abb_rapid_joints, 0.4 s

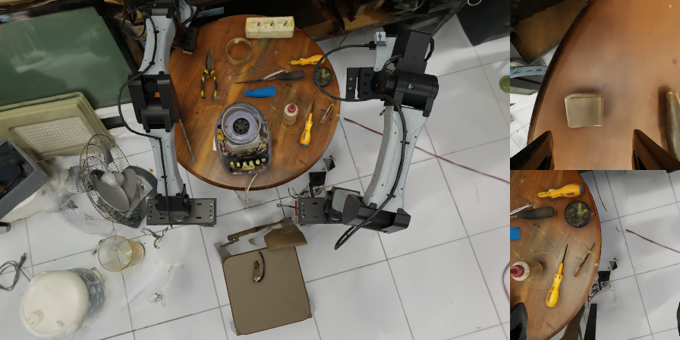R joints -12 77 98 -83 -6 -11, 279 -270 303, 47 2 -88, 2 -100 -1, 98. L joints 0 137 123 -62 5 16, 523 219 59, 24 -8 -97, -28 -96 1, 53. Camera -89 2 1104, 19 0 -98, -1 -100 0
T_ROB_R: MoveAbsJ [-11.8,77.0,97.7,-83.2,-6.4,-11.2], vmax, fine, tool0;
T_ROB_R: g_MoveTo 98.2;
T_ROB_L: MoveAbsJ [0.3,137.1,122.9,-62.1,4.9,16.3], vmax, fine, tool0;
T_ROB_L: g_MoveTo 52.6;

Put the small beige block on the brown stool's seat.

T_ROB_L: MoveAbsJ [1.0,136.1,122.9,-60.5,5.1,16.4], vmax, fine, tool0;
T_ROB_L: g_MoveTo 52.9;
